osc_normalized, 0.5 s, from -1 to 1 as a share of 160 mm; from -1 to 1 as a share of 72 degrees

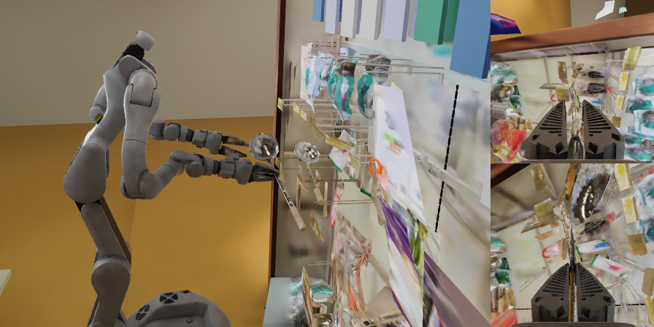R 515 -94 115, 98 3 -21, 21 -27 94, 15. L 439 157 143, 94 -25 -24, 24 -6 97, 42. Base. Camera 44 -1823 816, 18 92 -34, 98 -20 0

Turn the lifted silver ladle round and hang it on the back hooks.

[0.312, -0.095, 0.093, -0.265, 0.063, -0.051, 1.00, 0.001, -0.001, 0.002, 0.000, 0.000, 0.000, 0.26, 0.000, 0.000, 0.000]
